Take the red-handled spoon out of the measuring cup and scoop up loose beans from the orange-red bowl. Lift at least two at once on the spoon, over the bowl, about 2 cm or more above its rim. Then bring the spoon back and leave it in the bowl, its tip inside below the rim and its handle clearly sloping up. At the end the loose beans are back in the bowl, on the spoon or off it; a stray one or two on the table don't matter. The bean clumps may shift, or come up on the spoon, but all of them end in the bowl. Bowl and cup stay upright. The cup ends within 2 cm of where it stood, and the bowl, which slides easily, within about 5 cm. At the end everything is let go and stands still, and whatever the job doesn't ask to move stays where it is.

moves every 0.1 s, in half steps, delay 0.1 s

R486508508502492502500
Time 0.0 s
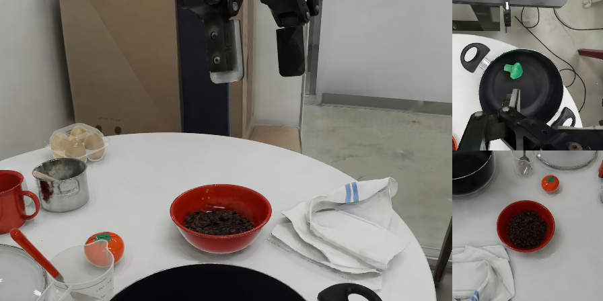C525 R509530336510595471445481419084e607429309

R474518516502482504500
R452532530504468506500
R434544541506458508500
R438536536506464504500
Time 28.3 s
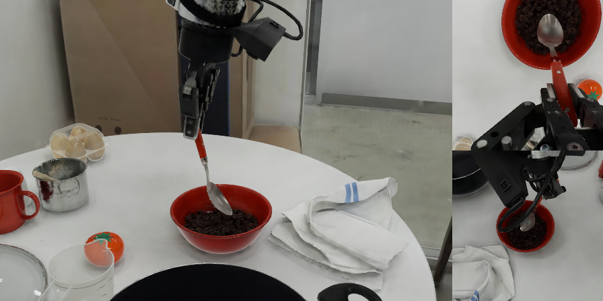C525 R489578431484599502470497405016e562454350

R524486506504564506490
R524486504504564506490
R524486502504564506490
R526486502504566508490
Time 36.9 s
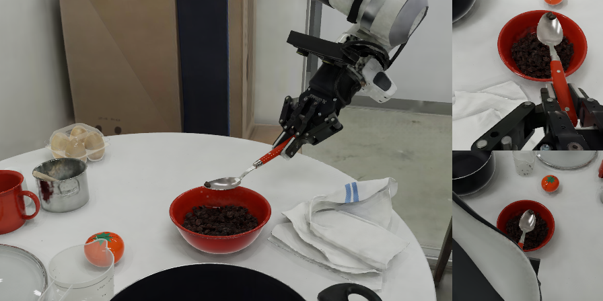C525 R524593443439569461446500584016e573472374

R502496490
R500496494
hold
hold
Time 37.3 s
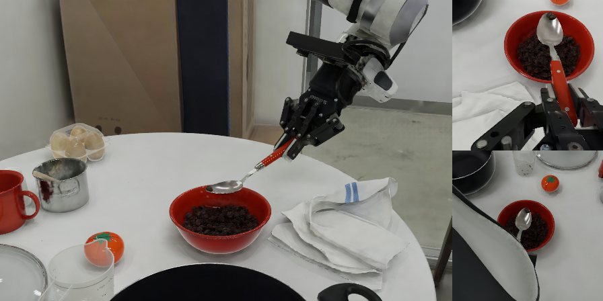C525 R524592441440569460445500583016e573471374

R502504506
R500506506
R500504504
R498504502
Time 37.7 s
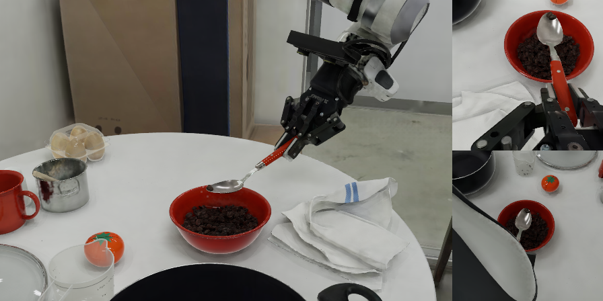C525 R525592442440570461445500584016e573471373

hold
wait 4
R492512498504500494490
R486524492508500488490
R480536488512500484490
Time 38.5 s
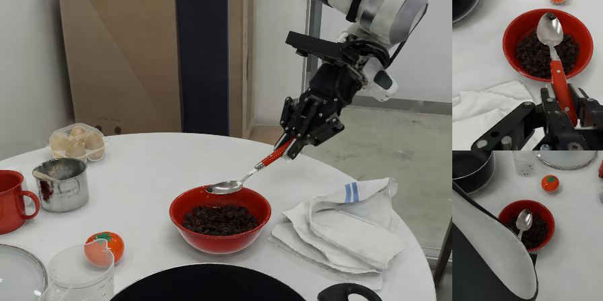C525 R523594442442573463446500584016e571471372

R478540482512500482490
R482536482510500484490
R490530486508500486490
R500516494504500492490
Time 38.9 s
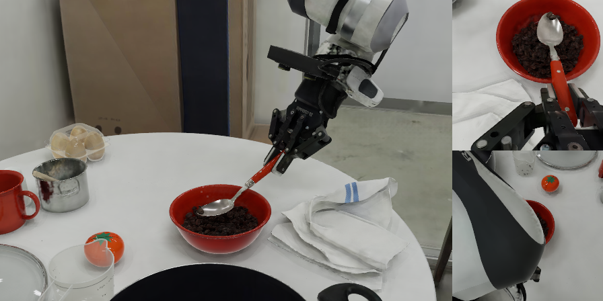C525 R519599440448578466446500584016e568471370

R508514498
R512514502
R512518504
R510522504
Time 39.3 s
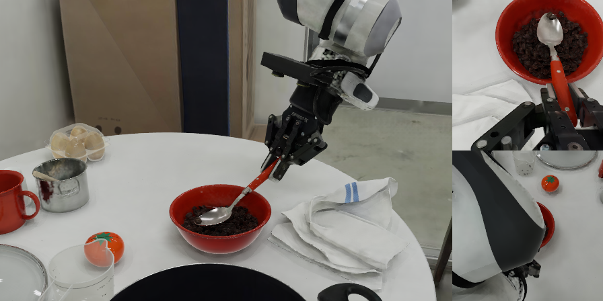C525 R519601439449579467446500584016e566471370

R508526504
R506524506
R504518506
R502512508
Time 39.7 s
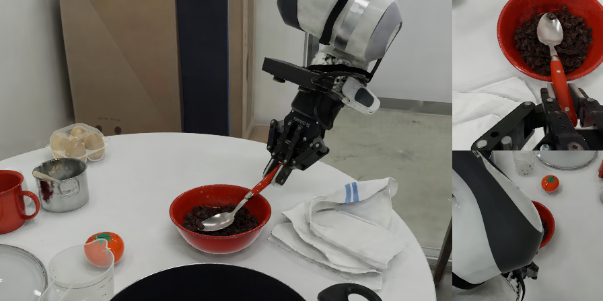C525 R520603438450580467446501584016e566472370

R500508510
R500508510
R500508510
R500508510
R498506510
R498504508
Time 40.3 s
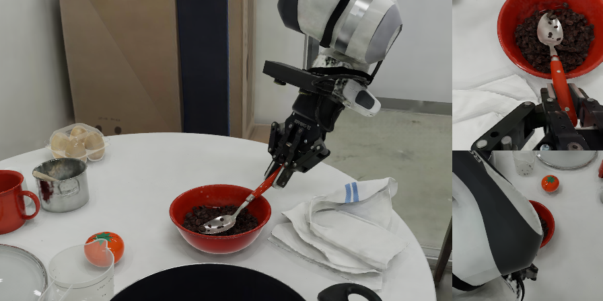C525 R521604439450580467446501584016e566473370

R496500504
R494498502
R496498498
R496498496
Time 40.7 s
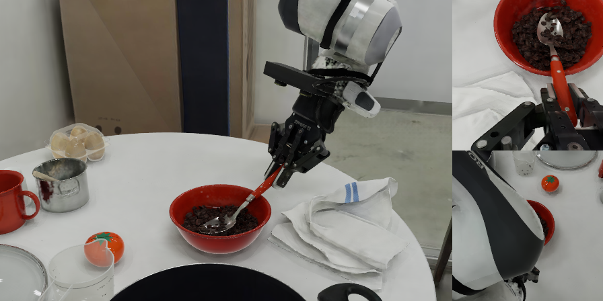C525 R520605440449580468446500584016e566473371

R498498496
R500498496
R500496498
R500496498
R500496498
hold
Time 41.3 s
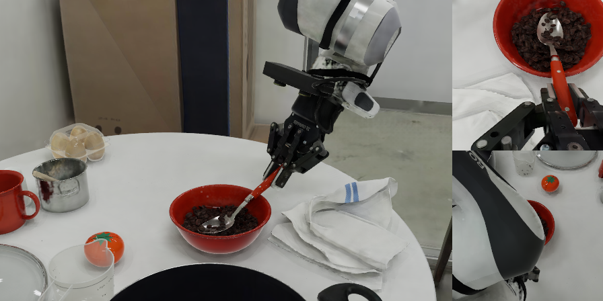C525 R520605440449580467446500584016e566473371

hold
hold
R500498498500500498520
R500498498502500498520
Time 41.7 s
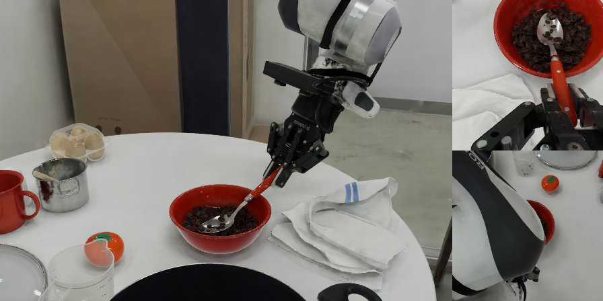C525 R520604440449579467446500584020e566473371

R500498498500500498520
R502498498500500498512
hold
hold
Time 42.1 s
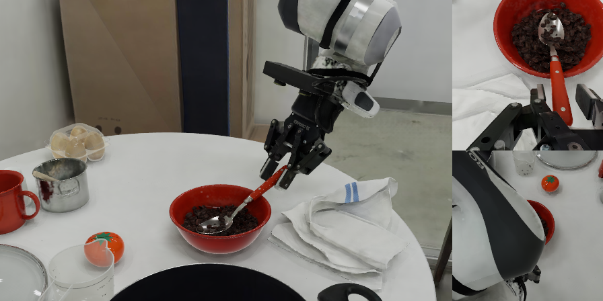C525 R520604440449579467446500584036e566473371

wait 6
R510486504500500498510
R518474508500500498510
R530448516500500498527
R538426518500500500519
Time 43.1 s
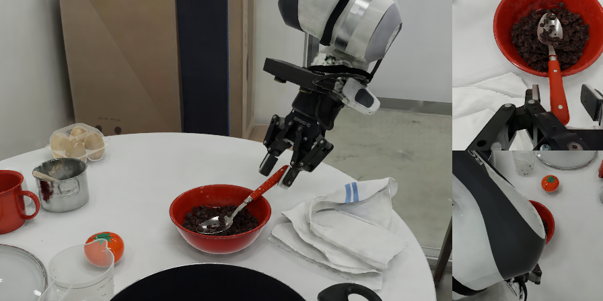C525 R521602441450580468445499584047e567471370

R536398516498500500537
R532380510498502502529
R522408500498502502520
R514442492498502502511
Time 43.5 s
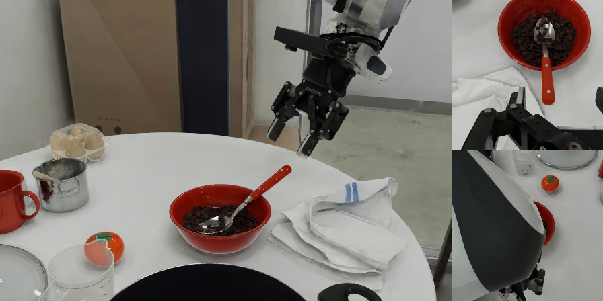C525 R526587445450580469445499584082e570466368

R508478486
R506502486
R506510488
R504508490
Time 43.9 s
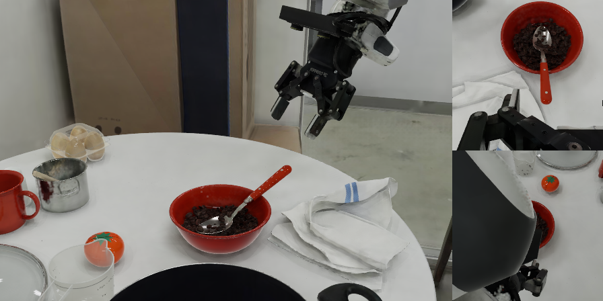C525 R527584444449580468446499584084e572462366

R500504494
hold
hold
hold
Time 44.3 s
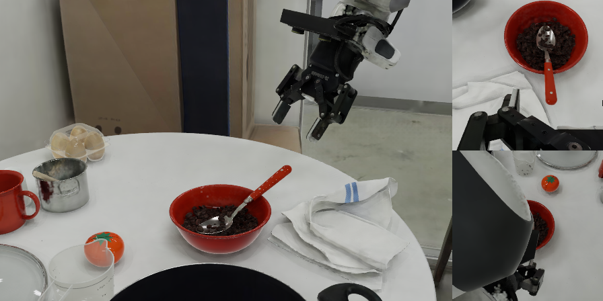C525 R527584443449580468446499584084e572462366

hold
hold
hold
hold
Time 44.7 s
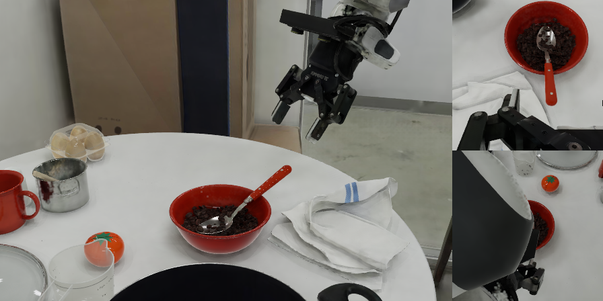C525 R527584443449580468446500584084e572462366

hold
hold
hold
hold
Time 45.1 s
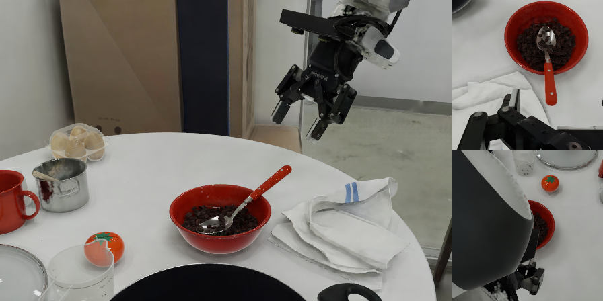C525 R527584443449580468446499584084e572462366

hold
hold
hold
hold
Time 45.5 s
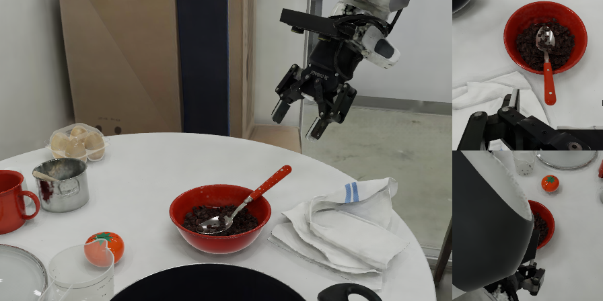C525 R527584444449580468446499584084e572462366

hold
hold
hold
hold
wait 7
done
